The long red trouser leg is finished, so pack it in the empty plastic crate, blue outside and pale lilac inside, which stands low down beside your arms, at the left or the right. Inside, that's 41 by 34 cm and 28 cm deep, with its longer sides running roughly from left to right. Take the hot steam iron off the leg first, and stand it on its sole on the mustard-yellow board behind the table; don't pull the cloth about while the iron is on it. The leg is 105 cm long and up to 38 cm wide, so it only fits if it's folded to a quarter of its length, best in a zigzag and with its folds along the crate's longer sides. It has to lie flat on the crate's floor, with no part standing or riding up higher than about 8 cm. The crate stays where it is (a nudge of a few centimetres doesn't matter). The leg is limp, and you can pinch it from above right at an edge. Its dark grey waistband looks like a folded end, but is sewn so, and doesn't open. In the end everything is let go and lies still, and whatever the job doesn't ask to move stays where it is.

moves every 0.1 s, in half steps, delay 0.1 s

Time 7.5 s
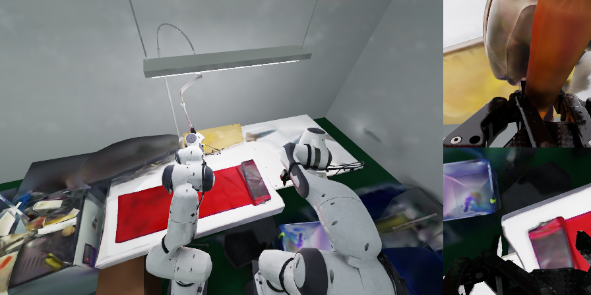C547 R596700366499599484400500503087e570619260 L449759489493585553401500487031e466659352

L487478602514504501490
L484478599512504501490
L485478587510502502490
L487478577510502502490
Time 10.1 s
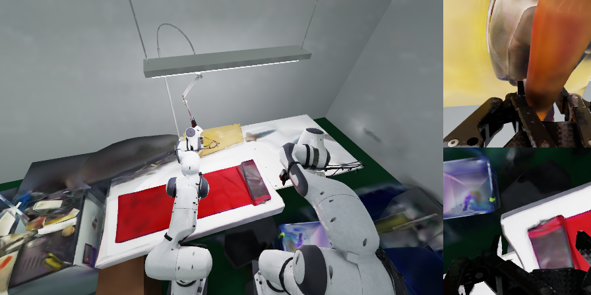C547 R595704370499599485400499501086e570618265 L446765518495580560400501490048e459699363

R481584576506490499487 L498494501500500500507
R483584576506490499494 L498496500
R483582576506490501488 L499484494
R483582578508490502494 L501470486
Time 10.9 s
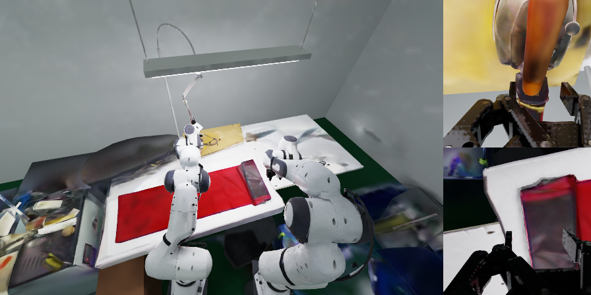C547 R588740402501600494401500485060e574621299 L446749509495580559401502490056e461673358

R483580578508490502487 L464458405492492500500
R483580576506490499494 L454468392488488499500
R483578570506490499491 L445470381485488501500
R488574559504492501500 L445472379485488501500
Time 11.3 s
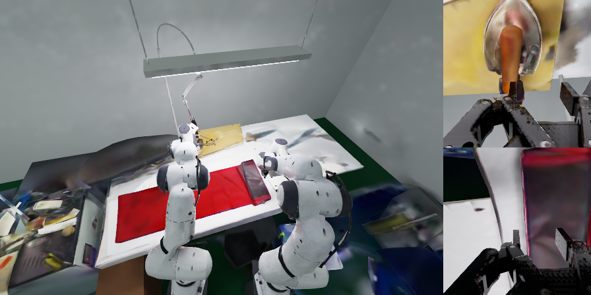C547 R584756416500600498402500479047e574628316 L439742491493584554401502484056e461653348

R494570542 L445478381485488501500
R491566535 L447476388485488501500
R492556525 L461482416490492500500
R493548519 L473486444494494501500
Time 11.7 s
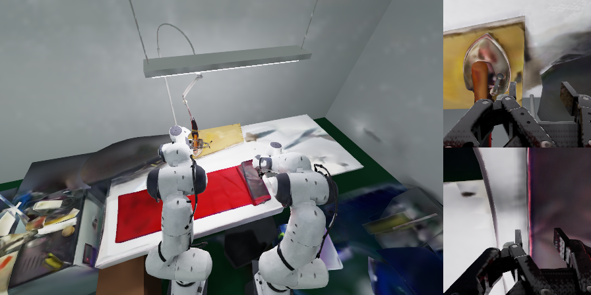C547 R582773425499600499403499476042e575637329 L427736466489589543403500476056e460637335

R498522510 L489498477
R499504506 L494500492
R500492502 L496498499
R500494500 L494498499
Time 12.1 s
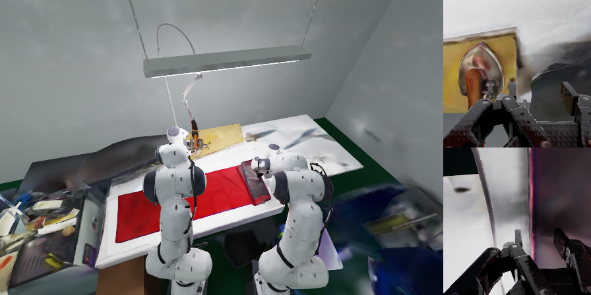C547 R582776426499600499403499476042e575640332 L426736463489590542403500475056e460634332

L494498499
L496498499
hold
hold
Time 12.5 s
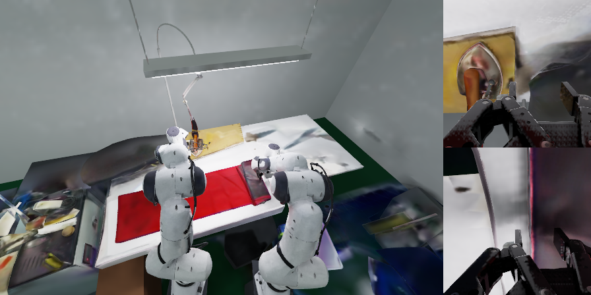C547 R582775426499600499403499476042e575640332 L426736463489590542403500474056e460634332

hold
hold
hold
hold
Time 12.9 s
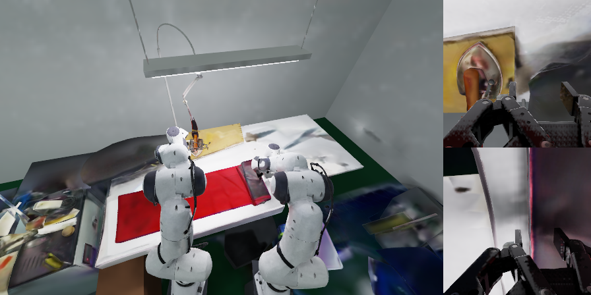C547 R582775426499600499403499476042e575640332 L426736463488590542403500474056e460634332

hold
R499504504
R500508510
R501510515
R502512517
R502506511
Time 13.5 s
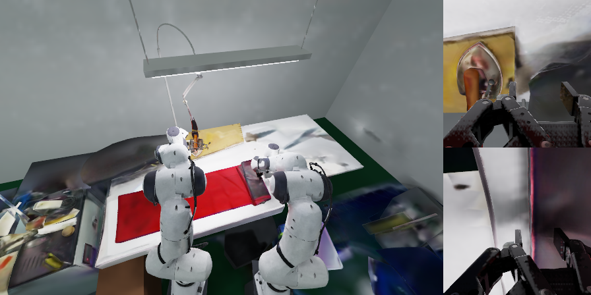C547 R582777428500600500403499476042e575641333 L426736463488590542403500474056e460634332

R499508506
R500512502
R500514502
R499514504
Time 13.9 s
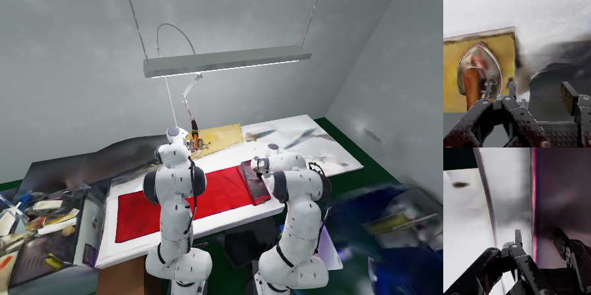C547 R582778428500600499403499476042e575642334 L426736463488590542403500474056e460634332

R499514504
R499518504
R500500500
R500500500
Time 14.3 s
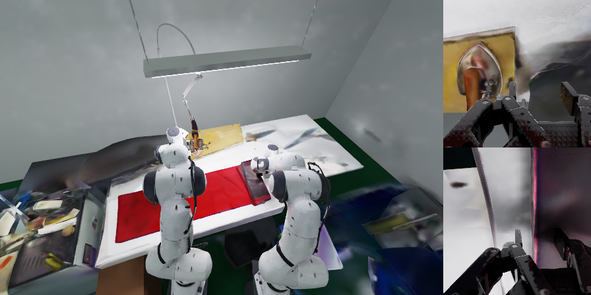C547 R582779429500600499403499476043e575643335 L426736463488590542403500474056e460634332

hold
hold
R500504500500500500460
R500506500500500500460
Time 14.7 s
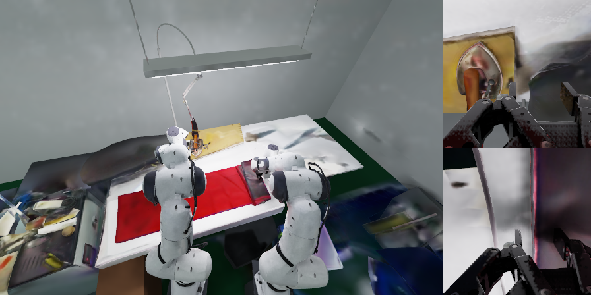C547 R582779429500600500403499476042e575643335 L426736463488590542403500474056e460634332

R500506500500500500460
R502504500500500500468
R504504501500500500478
R504504501500500500486
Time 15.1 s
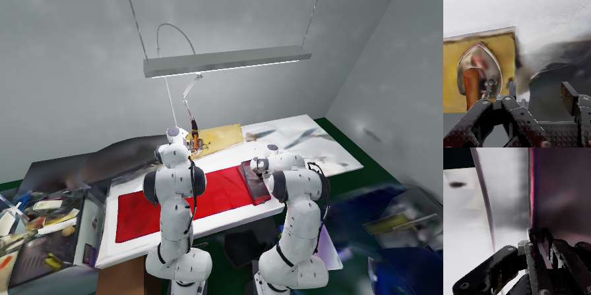C547 R582779429500600499403500476009e575643335 L426736463488590542403500474056e460634332

R502504500500500500491
R502504500500500500491
R502502500500500500491
hold
R501492502
R501482502501500496491
R501448502502500492491
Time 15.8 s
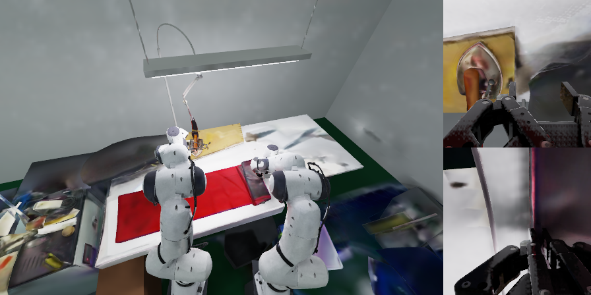C547 R582779429500600500403500476009e574642334 L426736463488590542403500474056e460634332

R500418500502500490491
R499380496503500486491
R503364497504502483491
R501350496506502477491
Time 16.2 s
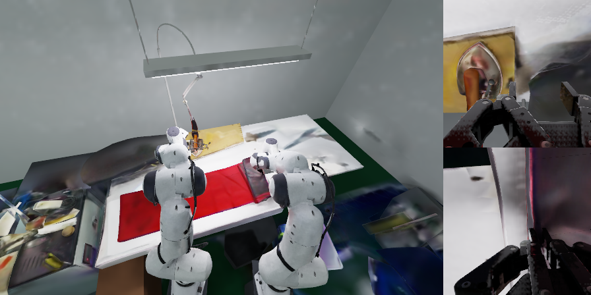C547 R582760429508600502403509476009e572635326 L426736463488590542403500474056e460634332

R501346496506500475491
R503344497507500473491
R505344497507502473491
R504344499507502471491
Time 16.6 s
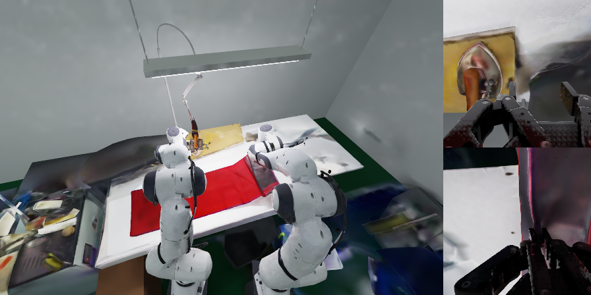C547 R582728429527596508407528477009e569625311 L426736463488590542403500474056e460634332

R500344498508502469491
R500344498508502467491
R500344498510502467491
R502344499510502467491
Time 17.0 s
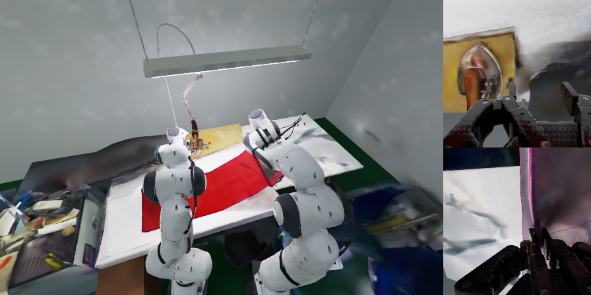C547 R583695429548587514416550480009e567622302 L426736463488590542403500474056e460634332

R505344497509502465491
R503342497509502465491
R500342498511504466491
R502342499509504465491
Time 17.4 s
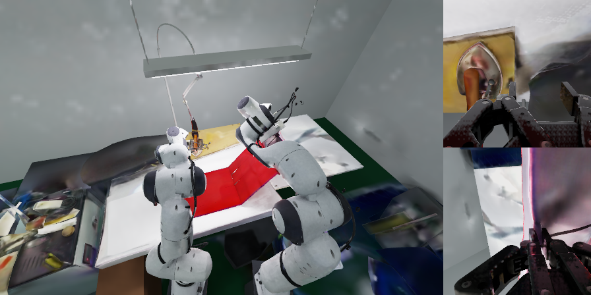C547 R583658429571568520433573487009e564621300 L426736463488590542403500474056e460634332

R502342499507502465491
R500342500507502465491
R500340498509502465491
R501346496508502467491
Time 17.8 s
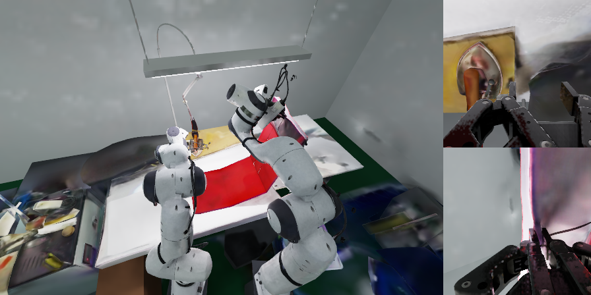C547 R584629430585548523452587491009e561623303 L426736463488590542403500474056e460634332

R501350496508502469491
R505354487507502471491
R504358483507504471491
R507368471505502472491
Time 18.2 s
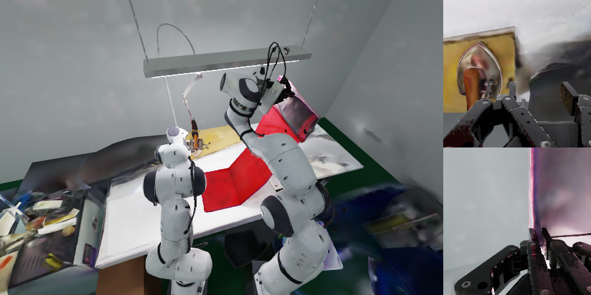C547 R584598429593526524474597497009e558625308 L426736463488590542403500474056e460634332

R509372465504502474491
R512378458505502479491
R513382454505502481491
R513392448504500483491
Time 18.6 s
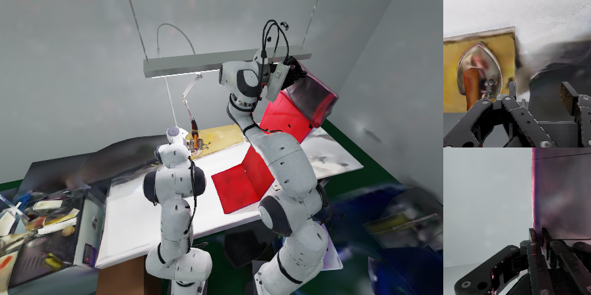C547 R586569421597506523493600502009e557625307 L426736463488590542403500474056e460634332

R514396444504500483491
R515402438504500484491
R517410438502502484491
R515418438503502488491
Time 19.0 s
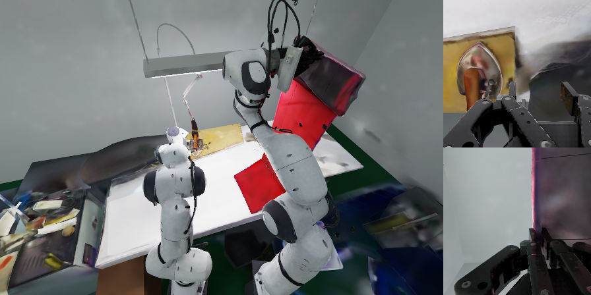C547 R589549409597493523506600505009e559623302 L426736463488590542403500474056e460634332

R514422435503500488491
R502428433502500490491
R491434428500500490491
R473442427502500492491
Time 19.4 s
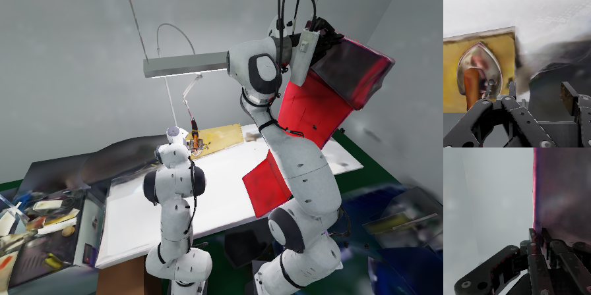C547 R589534396596486523513599507009e560621296 L426736463488590542403500474056e460634332

R463448425501502494491
R456454425501502496491
R456458429501502496491
R458464436
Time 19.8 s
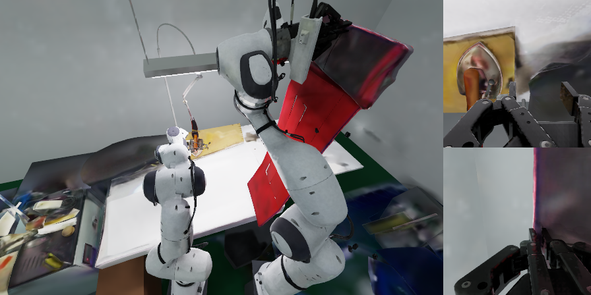C547 R580524382596481523517598508009e559620292 L426736463488590542403500474056e460634332

R461468439500500498491
R471474452
R479480458500502498491
R495486472
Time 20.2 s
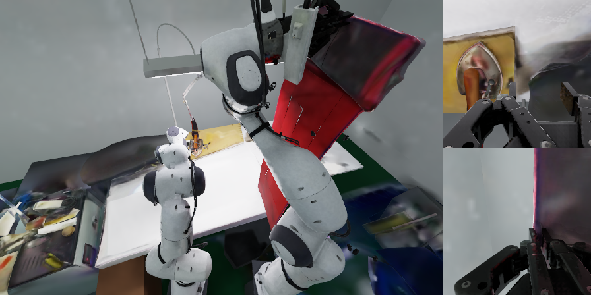C547 R573519373595480523519598508009e557620291 L426736463488590542403500474056e460634332

R502490482
R507494489
R504496491
R504496493
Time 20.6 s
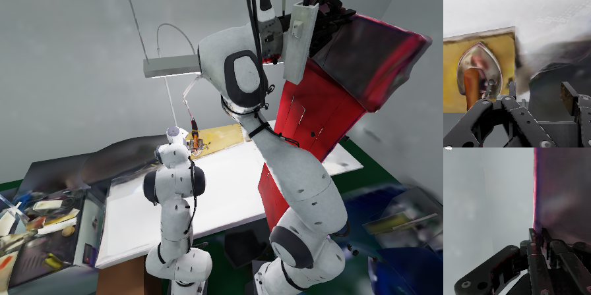C547 R572518371595480522519598508009e557620291 L426736463488590542403500474056e460634332

R504496493
R504496493
R504496493
R503498495
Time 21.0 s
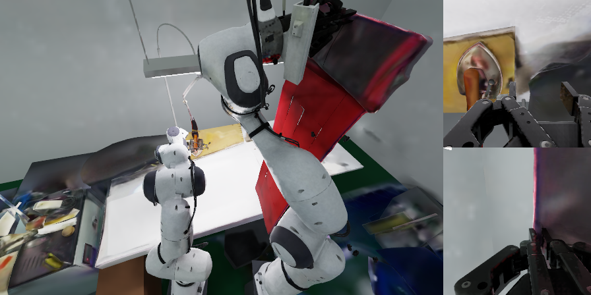C547 R573518370595480522519598508009e557620291 L426736463488590542403500474056e460634332

hold
hold
hold
hold
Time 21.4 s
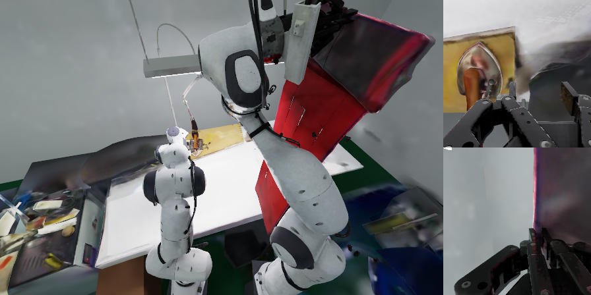C547 R573518370595480522519598508009e557620290 L426736463488590542403500474056e460634332

hold
hold
hold
hold
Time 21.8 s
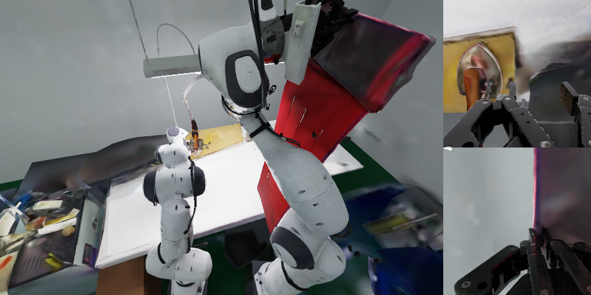C547 R573518370595480522519598508009e557620290 L426736463488590542403500474056e460634332

hold
hold
hold
hold
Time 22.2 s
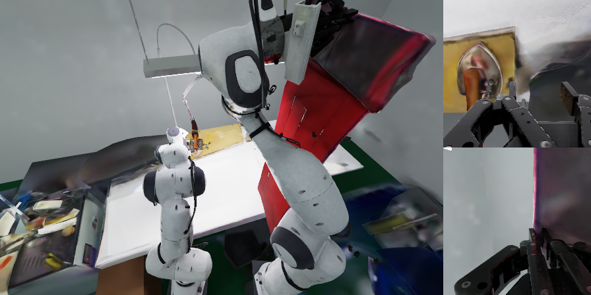C547 R573518370595480522519598508009e557620290 L426736463488590542403500474056e460634332

hold
hold
hold
hold
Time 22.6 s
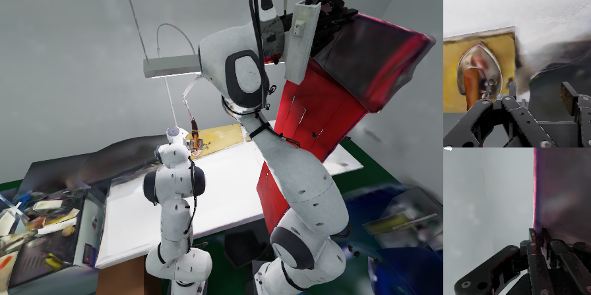C547 R573518370595480522519598508009e557620290 L426736463488590542403500474056e460634332

hold
hold
hold
hold
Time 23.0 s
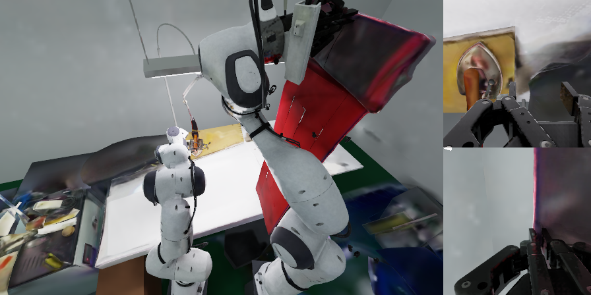C547 R573518370595480522519598508009e557620290 L426736463488590542403500474056e460634332

hold
hold
hold
hold
